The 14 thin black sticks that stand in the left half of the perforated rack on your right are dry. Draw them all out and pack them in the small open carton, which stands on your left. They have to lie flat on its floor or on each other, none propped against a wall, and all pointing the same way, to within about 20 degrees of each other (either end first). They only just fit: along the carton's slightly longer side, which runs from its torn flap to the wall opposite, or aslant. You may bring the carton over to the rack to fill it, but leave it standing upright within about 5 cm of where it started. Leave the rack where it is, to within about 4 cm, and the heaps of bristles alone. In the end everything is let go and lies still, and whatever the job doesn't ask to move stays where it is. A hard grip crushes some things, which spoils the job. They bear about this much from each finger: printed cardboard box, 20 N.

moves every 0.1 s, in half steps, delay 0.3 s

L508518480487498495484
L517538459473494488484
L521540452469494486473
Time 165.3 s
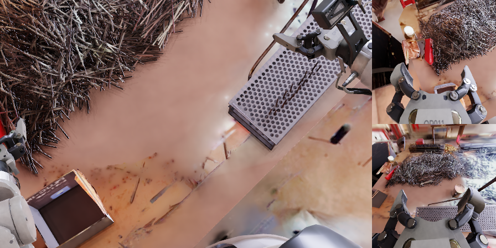C576 R547756366430525566569502573127e622775260 L409775312468555577593502537126e454769195

L520538454471494487481
L520538454471494487473
L520540454471494487481
L518540453471494487473e469484495
L519542451470494484481e416454474
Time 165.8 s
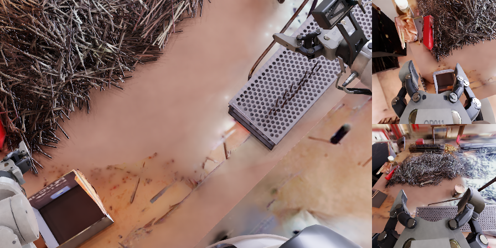C576 R547756366430525566569502573127e622775260 L414786300472577557591501542088e451768194

L515544449467494485473
L510544447465496489481
L513544446467496490473
L513546446468496488481
L513544450469496486489
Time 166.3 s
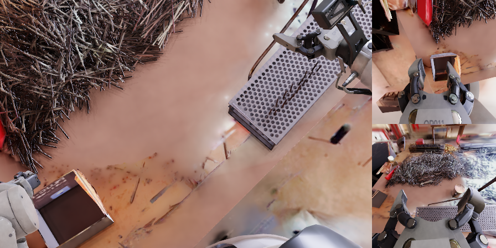C576 R547756366430525566569502573127e622775260 L420797287484593533588499548047e436758191

L507536456474496489500e463450510
L504526466480496492500
L501524476487498495500
L502524483491498495500
L503522486491498495500e488480505
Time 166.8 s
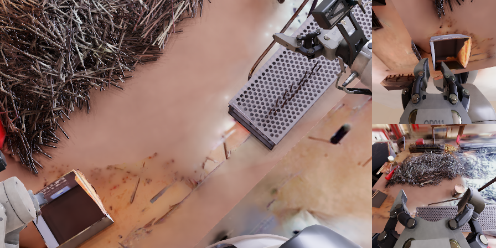C576 R547756366430525566569502573127e622775260 L424807276495599509586500551028e424744192

L507518488493498496500e483474507
L497514489494500499500
L499514488495500497500
L501514489495498497500
L506514489495498497500e489478508
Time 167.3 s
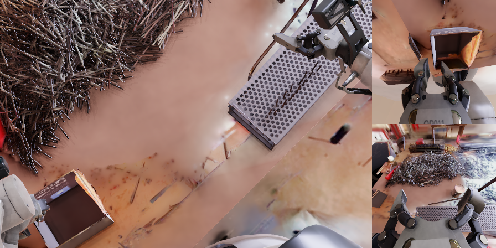C576 R547756366430525566569502573127e622775260 L425811273498600503585500552028e421740193

L506512492e485472508
L492504494
L495500497
hold
hold
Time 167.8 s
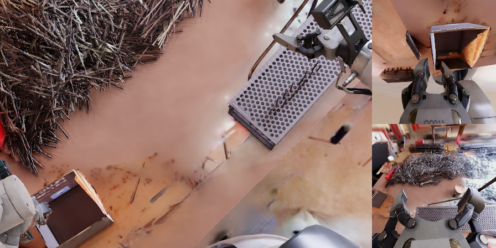C576 R547756366430525566569502573127e622775260 L425814272500600500585500553028e420738194

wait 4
L498530499
L494558499500498500500
L500574496
L502568496
L504550497e504506514
L504540497e502500513
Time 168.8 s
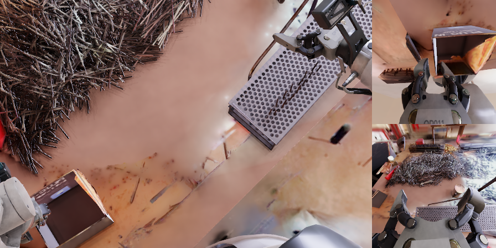C576 R547756366430525566569502573127e622775260 L424822272499600501584500554028e421740195

L498534499
L503524499
L505510498498500499477
L504502500500500500477
L504502502500500500488
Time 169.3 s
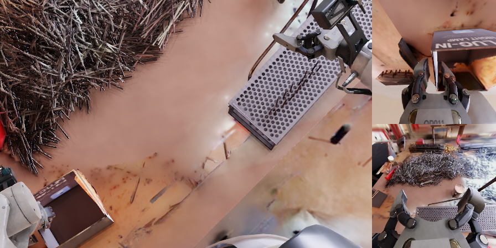C576 R547756366430525566569502573127e622775260 L424832271499600500584500554028e423742197

L504500502
L504500502
L504500502
L504474502
L504448502
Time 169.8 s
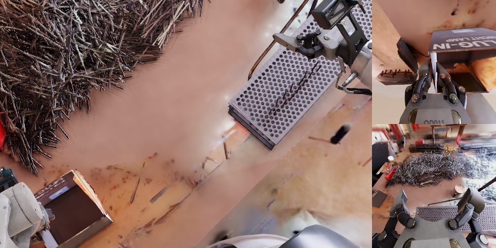C576 R547756366430525566569502573127e622775260 L424833271499600500584501554003e423742197

L497460505
L497484505
hold
hold
hold
hold
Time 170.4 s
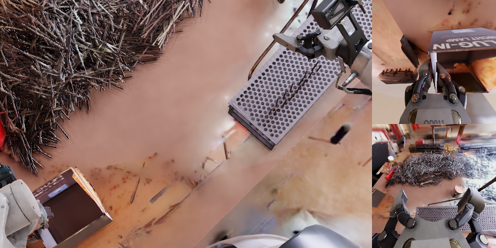C576 R547756366430525566569502573127e622775260 L424826271499600500584501554003e422741198

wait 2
L527498514500504500500
L552498530500508500500
L565500536501512498500
L563500535501512498500
L563500535500510500500
L561500534500510500500e511498544
L561502534500510500500e512496547
L558502535501512503500
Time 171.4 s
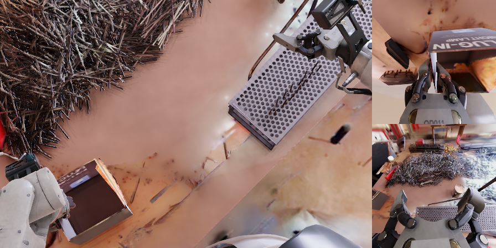C576 R547756366430525566569502573127e622775260 L438826279500600500588500548003e424743204

L561502534499512502500
L559500533500510500500
L560500536500510500500
L558502532500510500500
L559502533499510502500
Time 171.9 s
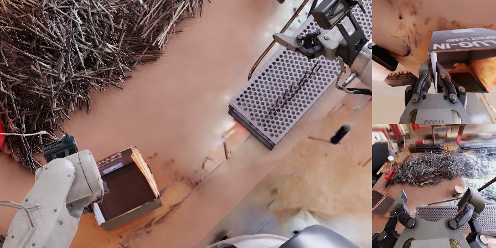C576 R547756366430525566569502573127e622775260 L454826287500600500592500540003e429743216

L559502533499510502500e528490553
L561500534502510501500e528488551
L554500535501510503500
L559502533499510502500
L559500533500510500500
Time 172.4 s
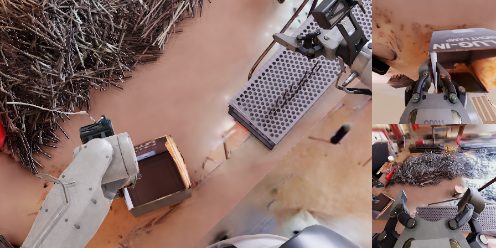C576 R547756366430525566569502573127e622775260 L470826296500600500595500532003e437744227

L552514530500510500500
L548526530499508502500
L527532517
L509534505
L496524498502500501517
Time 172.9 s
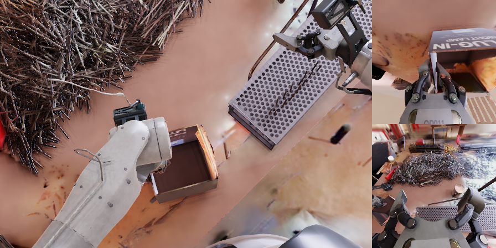C576 R547756366430525566569502573127e622775260 L484828304500600500597500524003e446744236

L501510498500502500517
L500502500500502500511e497492505
Le497492505
L495500502
hold
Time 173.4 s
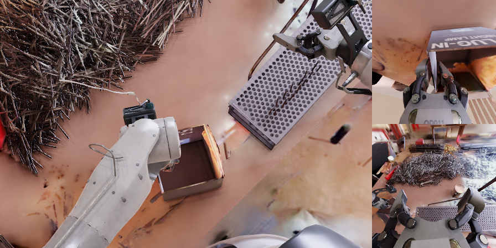C576 R547756366430525566569502573127e622775260 L486832304501600500597499523019e450746238

hold
L500472500
L500444500
L500428504
L500426504
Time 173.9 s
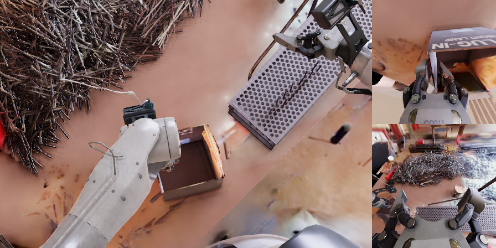C576 R547756366430525566569502573127e622775260 L485831304500600499597500523019e449744239

L500428504
L500428504
L501456503e485462512
L500484504e493474510
L493500501
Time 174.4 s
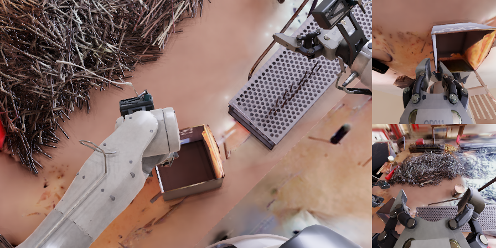C576 R547756366430525566569502573127e622775260 L485813304500600499597500523019e443737239

hold
hold
hold
hold
R520524497499492497479 L475494487
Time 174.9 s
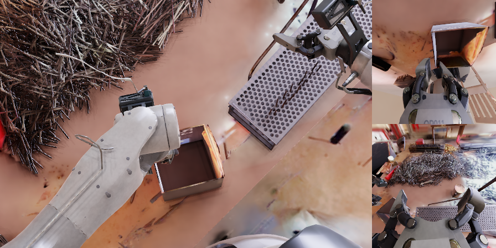C576 R547756366430525566569502573127e623774260 L485811304500600500597500522019e440733240

R538546493496484495479 L450488474
R553562498493484492486 L437486469
R553560498495482493476 L442484469
R554560497495482493478 L442482469e452464466
R556560498495484493487 L442482469e454460467
R554560497495482493476 L434484470
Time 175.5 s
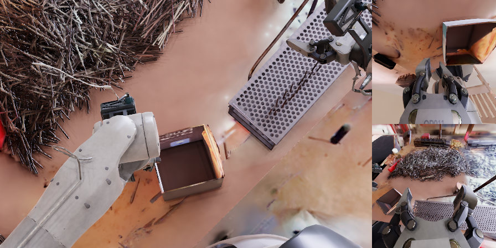C576 R555765364422530555558501582097e627772259 L474809299500600500597500523019e433730233

R551560497496482491478 L438486467
R551560497496484491486e539462516 L441486467
R552558496497484494476e543456518 L441484467
R552566491496480491478 L440482468e469464459
R551566493494482490487 L442482469e473462461
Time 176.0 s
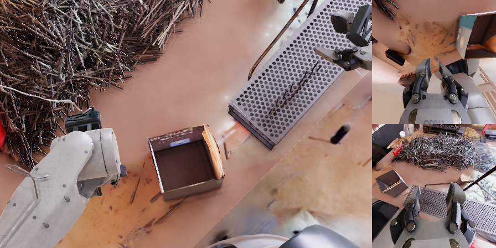C576 R567779362416536540543500590063e635764261 L458805291500600500597500523019e423723223

R549570492495482488478 L460490481
R545574487495482488480e545392564 L489498494
R541568486492484489488e521420559 L504500500
R532552490494488490500
R516542495497494494500 Le500482509
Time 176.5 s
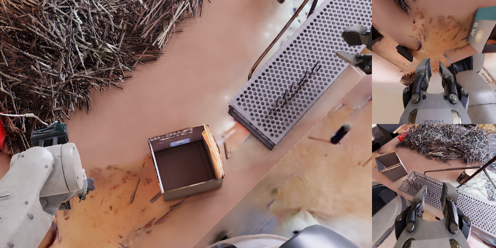C576 R578793361412541525527498596024e647747270 L447802285500600500597500523019e417718216

R500534500 Le500480509
R497528501e498468535
R497522501e499456540
R503528495
R503526495
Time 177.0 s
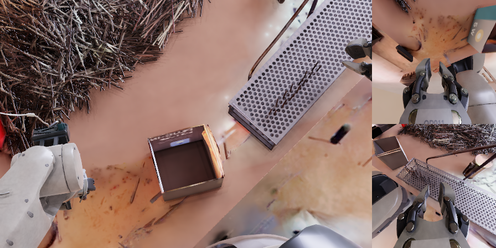C576 R581802361412544520522499597022e648738278 L447802285500600500597500523019e417716216

R499516502
R499514502500498500500e491482525 Le499484506
R499514502e493482526 Le501482507
R504514497 L496500500
R500506500
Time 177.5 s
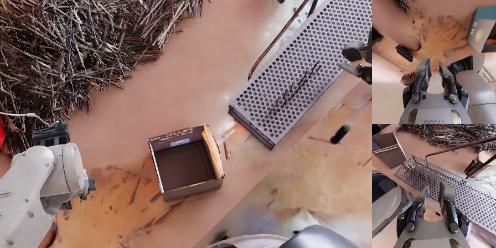C576 R580807360412544519521500598022e647734283 L448803285501600500597499523019e417715216

hold
hold
hold
hold
hold
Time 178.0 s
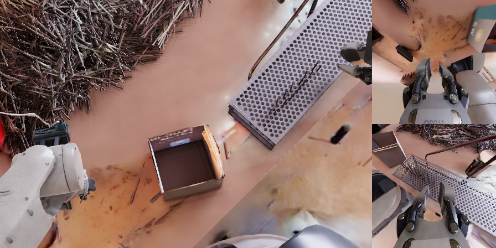C576 R580808360413545518521500598022e646733286 L447802285500600500597500523019e417714217

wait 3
R493514501
R485528503
R478532507
R477528510e483532507
R472528510e480526512
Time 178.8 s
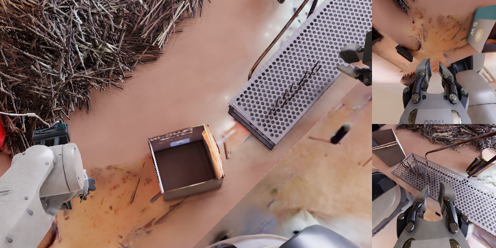C576 R579812360413546518520500598022e645736286 L447802285500600500597500523019e417713217

R466530509
R466524509
R468516510
R480506508502500501478
R492500503502500501478e498494508
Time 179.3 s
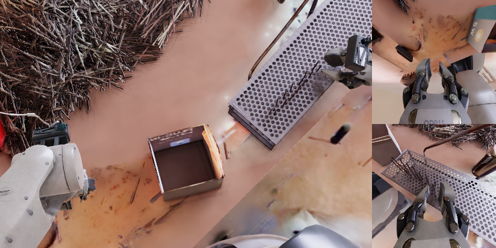C576 R572820362413546518520500598022e641745286 L447802285500600500597500523019e417713217

R501498503500500500489e501490507
hold
hold
hold
R500474500
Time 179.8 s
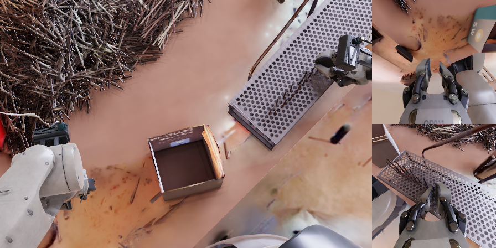C576 R570821362413545518520500598003e639746287 L447802285500600500597500523019e417713217

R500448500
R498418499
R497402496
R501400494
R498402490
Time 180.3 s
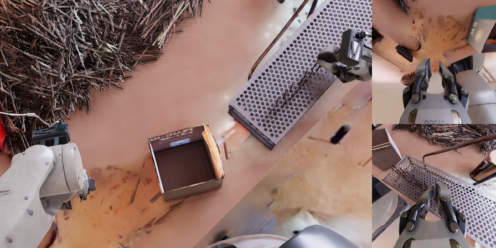C576 R570811363412544519522500598000e641735290 L447802285500600500597500523019e417713217

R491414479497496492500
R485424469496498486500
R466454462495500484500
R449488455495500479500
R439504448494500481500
